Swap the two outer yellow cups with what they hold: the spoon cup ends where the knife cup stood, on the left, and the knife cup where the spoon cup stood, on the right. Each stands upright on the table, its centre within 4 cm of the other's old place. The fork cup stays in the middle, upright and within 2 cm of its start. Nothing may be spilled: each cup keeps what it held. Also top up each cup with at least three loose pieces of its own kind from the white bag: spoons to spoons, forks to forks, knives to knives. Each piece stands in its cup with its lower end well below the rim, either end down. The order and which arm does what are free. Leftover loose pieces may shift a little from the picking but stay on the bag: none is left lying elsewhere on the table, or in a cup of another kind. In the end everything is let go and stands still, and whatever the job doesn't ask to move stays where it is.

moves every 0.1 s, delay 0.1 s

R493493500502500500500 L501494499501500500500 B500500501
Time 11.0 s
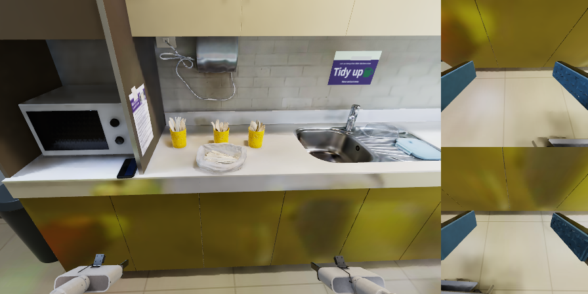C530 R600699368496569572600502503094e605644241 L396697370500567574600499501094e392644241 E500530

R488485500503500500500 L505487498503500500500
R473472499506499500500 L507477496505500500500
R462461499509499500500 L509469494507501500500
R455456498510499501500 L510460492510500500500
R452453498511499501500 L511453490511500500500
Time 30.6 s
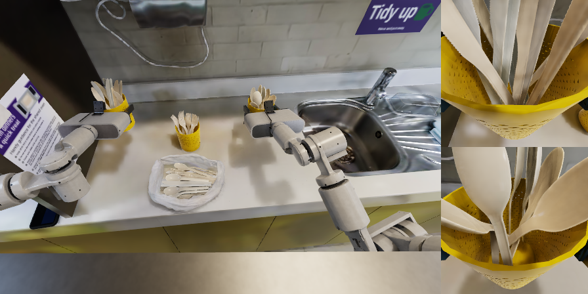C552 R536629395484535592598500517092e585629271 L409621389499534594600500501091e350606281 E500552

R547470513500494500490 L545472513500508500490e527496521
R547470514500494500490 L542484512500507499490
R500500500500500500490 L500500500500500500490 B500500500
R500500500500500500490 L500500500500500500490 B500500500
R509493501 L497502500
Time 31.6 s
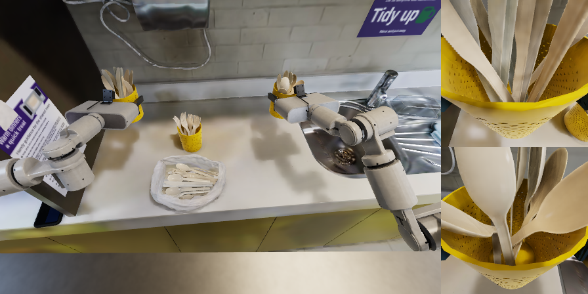C551 R557619407476535591597500525092e613623286 L422615397505534594600502494091e356600293 E500552

B497497500
B493493500
B490490500
B488488500
B487487500
B487487500
B487487500
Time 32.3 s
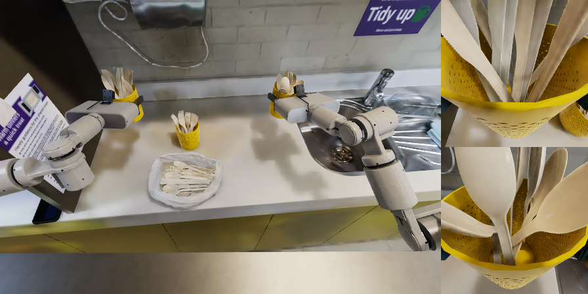C552 R556619407476535590597500526092e612622286 L421615395505534594600502494091e355600292 E500552

B488487500
B488487500
B488487500
B487487500
B487487500
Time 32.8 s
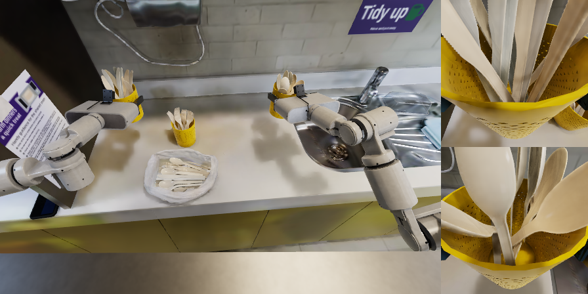C552 R557621406476535590597500525092e613625285 L422617395505534594600502494091e357602292 E500552

B487487500
B487487500
B488487500
B488487500
B488487500
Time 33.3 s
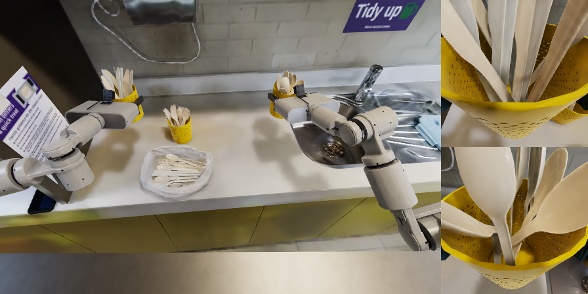C552 R556616405477535591597500525092e612620284 L421613395505534594600502494091e355598292 E500552

B487487500
B487487500
B487487500
B491490500
B494494500
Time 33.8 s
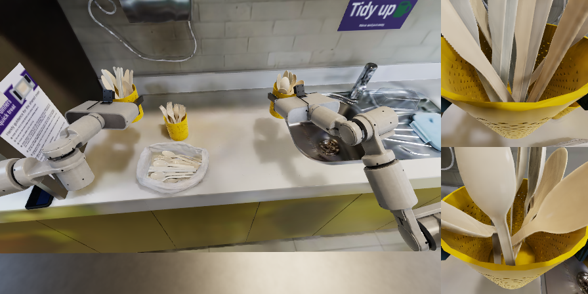C552 R555618403477535591597500525092e610622282 L420614393505534594600502494091e354599290 E500552

hold
hold
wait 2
R501494504 L500496507
R502488508500498500490 L501492513
R502480513500497500490 L512491524500503500490e517508506
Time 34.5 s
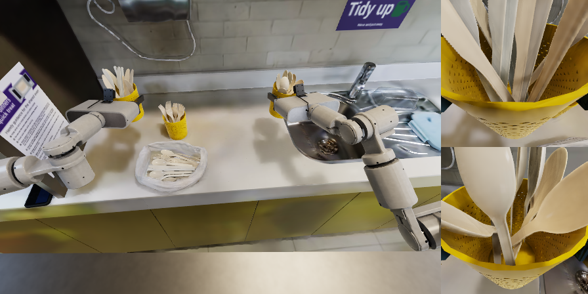C551 R553614405476536590597500526092e609617285 L419610397506535594600501493091e353596294 E500552

R503475517500497500490 L522493534500505500490e526512509
R502481512 L523496530500504498490
R502487508501499500490 L520497525500504499490
R501494503 L529497525501505500490e531508510
L539498526501505500490e542512510
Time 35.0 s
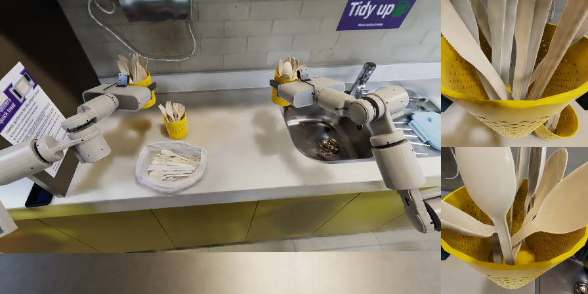C551 R554605411473535589596500529092e611611291 L429607412513534593599502485091e364597300 E500552

L551499518500505499490
L557498510500505500490
L558498503500504500490e552510505
L559499497500504500490e556514499
L561501493500503499490
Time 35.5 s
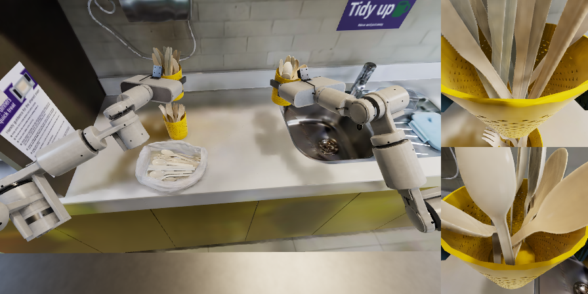C551 R555605411473535589596500529092e612611291 L457607419521534592597502477091e389601305 E500552

L560500492500503499490
L559499492500503499490
L558499493500503500490e550496495
L555507493e547498492
L552514492500502499490
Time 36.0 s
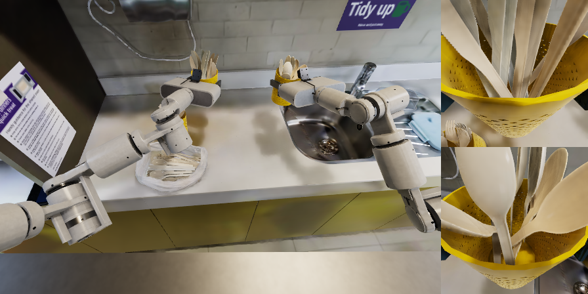C551 R555605411473535589596500529092e612611291 L489609415526534590596502472091e413602304 E500552

Re504496502 L539527494
Re504496502 L528539496500502500490
L514550497
L505555499
L501550499
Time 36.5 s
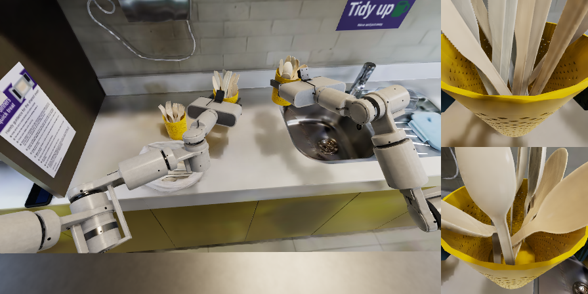C551 R555605411473535590596500529092e613610292 L504629413529534590595501469091e427602299 E500552

L501543499
L501531500
L501519500
L501512500
L500510501
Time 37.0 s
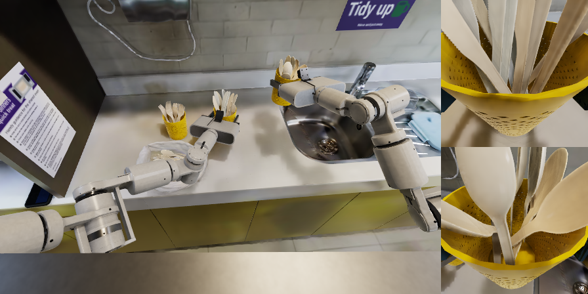C551 R555605411473535590596500529092e613610292 L504648413528534589595500470090e430600299 E500552

L500508501
L500506501
L500503500501500501514
L500503500
hold
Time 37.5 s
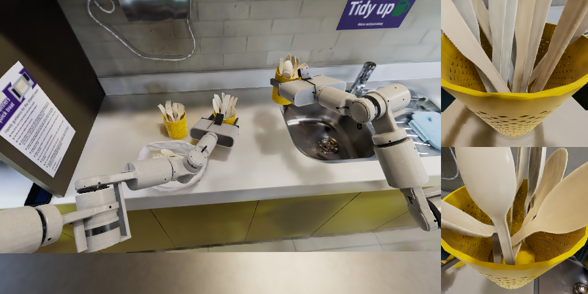C552 R555611416471535589595500531092e615616297 L504658417527534590596502471093e434603303 E500552

Re503497502
Re503496501
hold
hold
hold
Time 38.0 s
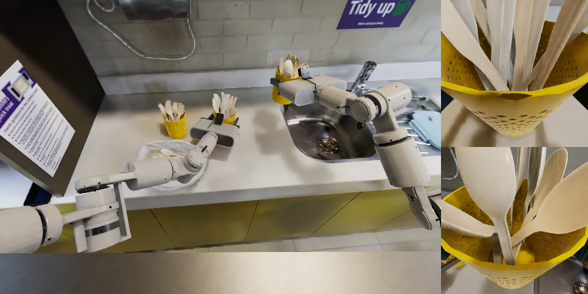C552 R555610416471535589595500531092e616616298 L504657417527534590596502471095e434603303 E500552

hold
hold
hold
L497500491
L494500483
L490505474
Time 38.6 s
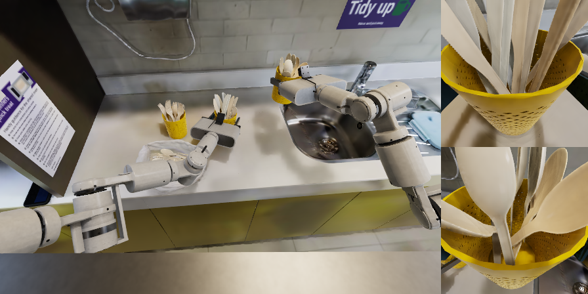C552 R555610416471535589595500531092e616615298 L505655414528533590595503470095e430607302 E500552

L487504469e474541473
L486498463501500499500e475545464
L484493459502499497500
L483484454506500497500
L483474451510500497500e476535453
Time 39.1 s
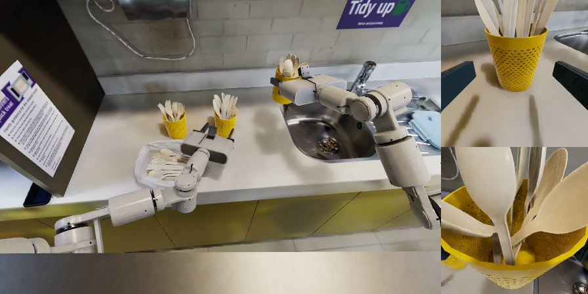C552 R555610416471535589595500531092e616615298 L498652395528529592596501471095e416626288 E500552

L484477457509500497500e486531450
L487483463506500497500
L491488476505500498500
L495493485503500499500e502511473
L497497493e506508479
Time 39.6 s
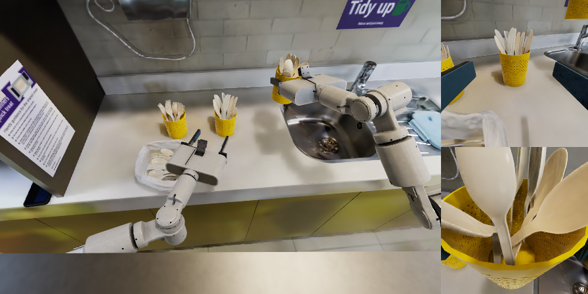C552 R555610416471535589595500531092e616615298 L492641376529515594595502470095e407638270 E500552

L500501498
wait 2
B501504501
B501509502
B502514503
B502517503
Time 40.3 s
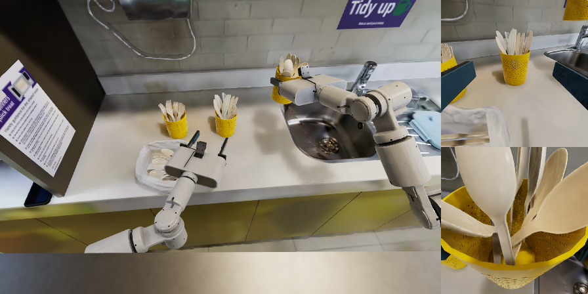C552 R555610416471535589595500531092e615615298 L491640375529514594595502470095e408639265 E500552

B502518503
B502519503
B503519503
B503519503
B503519504
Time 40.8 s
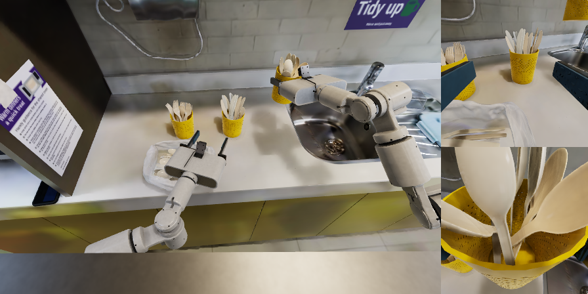C551 R557604417472535589595500530092e618609299 L494634376530514594595502470095e411633267 E500552

B503518504
B502518503
B502518503
B502518503
B503519504
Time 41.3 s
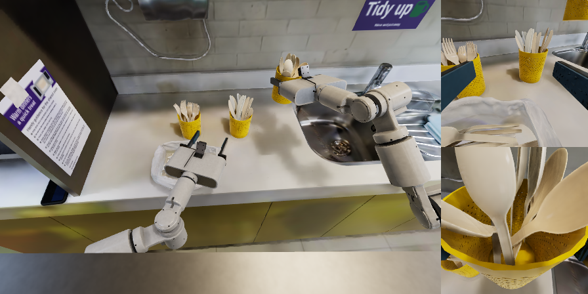C552 R555608414472535589595500530092e615614296 L491639373530514594595502469095e407638264 E500552

B503519504
B503519504
B503519503
B502518503
B502518503
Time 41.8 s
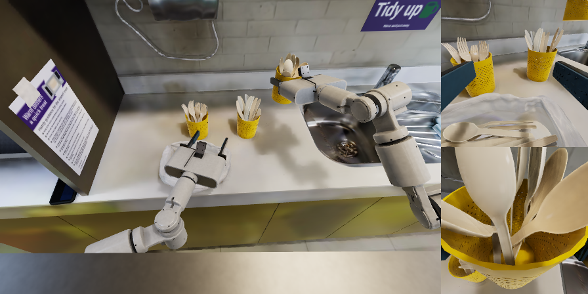C551 R555605414472535589595500530092e615610296 L491635373530514594595502470095e408634264 E500552

B502518504
B503518504
B503519503
B503519503
B503519503
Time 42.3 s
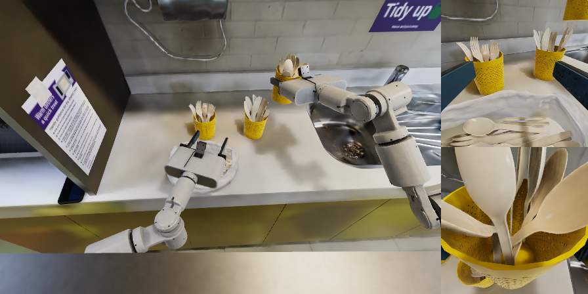C551 R556603415473535590596500529092e614608296 L492633375531514594595502468095e407632267 E500552

B503518504
B502518504
B502518504
B502518503
B503519503
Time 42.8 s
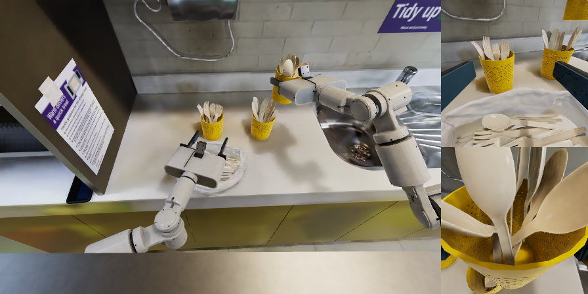C551 R555608414472535590596500529092e615614295 L492638374531514594595502469095e407637265 E500552

B503519503
B503519503
B503519504
B502518504
B502518504
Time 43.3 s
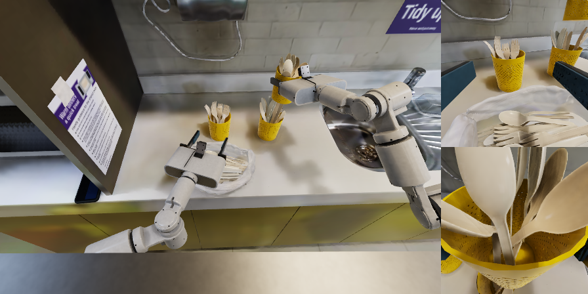C553 R559607408472535590595500530092e619613290 L495638368530514594595502469095e411636259 E500552

B502518503
B503518503
B503519503
B503519503
B503519504
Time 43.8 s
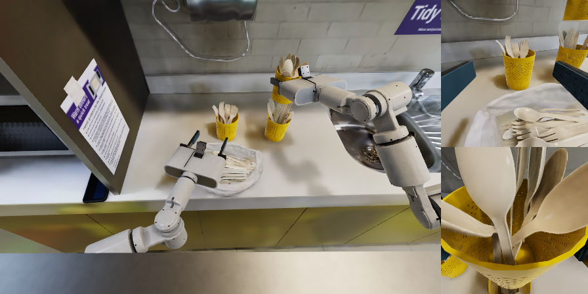C551 R557606413472535590596500530092e617611294 L493636373530514594595502469095e409635264 E500552

B503518504
B503518504
B502518503
B502518503
B502519503
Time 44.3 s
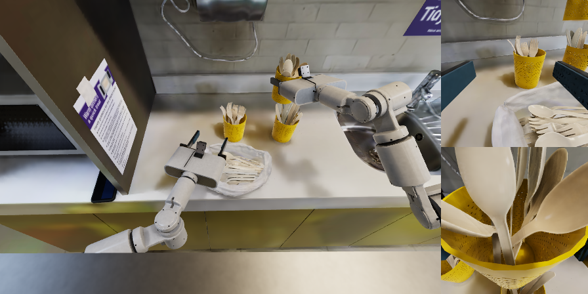C552 R555606413472535589595500530092e615612295 L491637372530514594595502470095e408636263 E500552

B503519504
B503519504
B503519503
B503518503
B503518503
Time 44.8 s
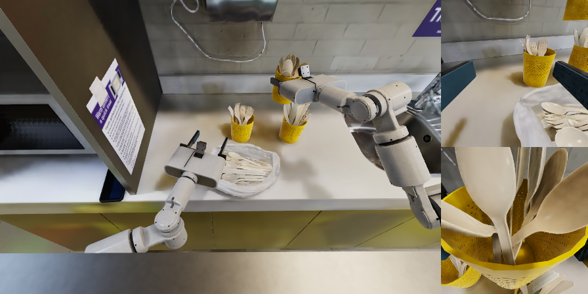C552 R554606415472535589595500530092e614612297 L490637374530514594595502470095e407636265 E500552

B502518504
B502518504
B502518503
B503519503
B503519503
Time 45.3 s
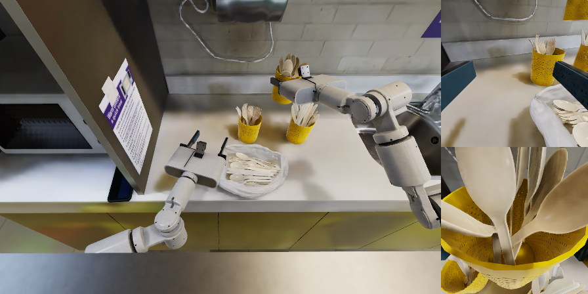C551 R559602414471535589595500530092e619607295 L495632373530514594595502470095e412631263 E500552

B503519504
B503519504
B503518504
B503518503
B502518503
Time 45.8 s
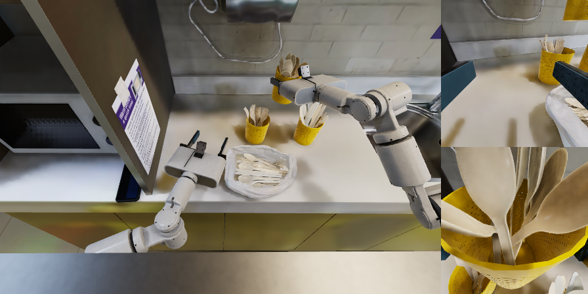C552 R556608414472535589595500530092e616613296 L492638374530514594595502469095e408637265 E500552

B502518503
B502518504
B502514503
B502509502
hold
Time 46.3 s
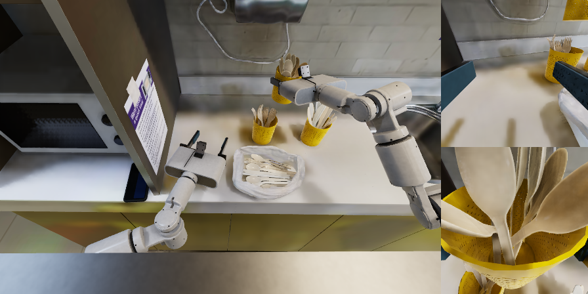C552 R554606414471535589595500531092e616612296 L491637373529514595595502470095e408636264 E500552

hold
hold
hold
R491498499 L500500491501501499500
R483497497 L501500481
R465494494499499499490 L502501463502503500500e499511459
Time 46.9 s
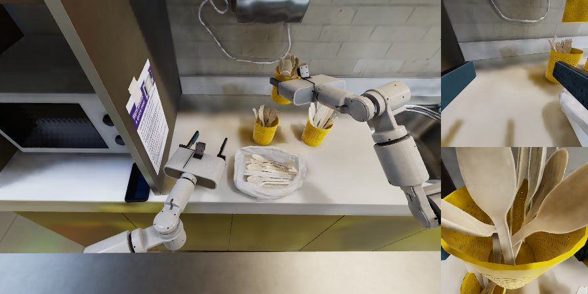C552 R555609410473535589596500529092e613615293 L492640368530513594595501469095e408640258 E500552

R450491493 L503500448503505499500e496513444
R440494494499499499490 L504503442502505499500
R437499495499498498490 L504502440503505499500
R437508495499498498490 L504500440503505498500e489502446
R438516496500498499490 L504501439503505499500e490499443
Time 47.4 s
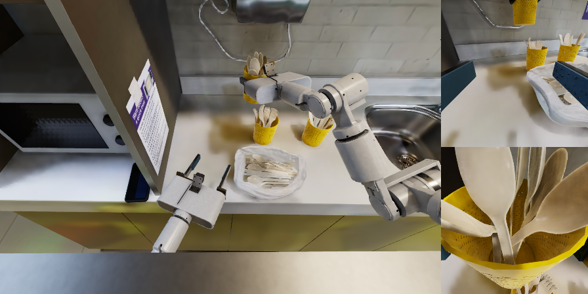C552 R526607407472538588595497532092e592614296 L495639339539507592592501461095e402644236 E500552

R441525496500497500490 L500502439503504499500
R444531495500496500490 L496501440503503499500
R449537494500496500490 L485500442e477490455
R453541494501497501490 L475501445502499500500e474486452
R460547495501497502490 L463502454502495500500
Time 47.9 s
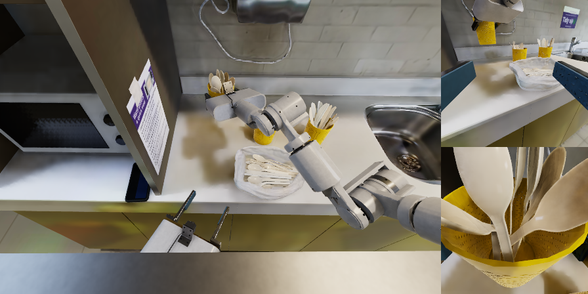C552 R497624405467538587593497537092e572613292 L491639307544501590590501456095e392640211 E500552

R463551494501496502490 L455502462502494500500
R474548495501497501490 L450502468501492500500e470478464
R483543495500498501490 L445503475500490501500e475474461
R491533497e491497498 L444502477499490501500
R496522499e495496501 L444502478499490501500
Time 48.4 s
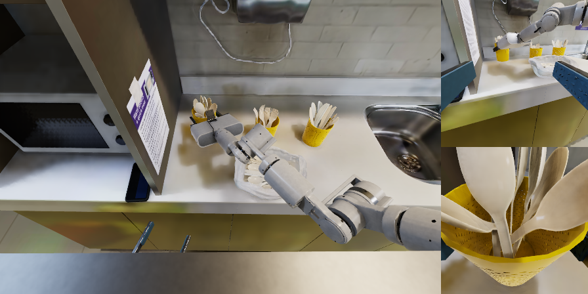C552 R482649403462536585591500541092e561613285 L465639289530499596596501470095e377630193 E500552

R499515500 L444502478500490501500
R499512499 L444502478500490500500e479472476
R500510500 L451501482500492500500e484473476
R500510500 L459501484500493501500
R499506500500499500514 L472501489500495501500
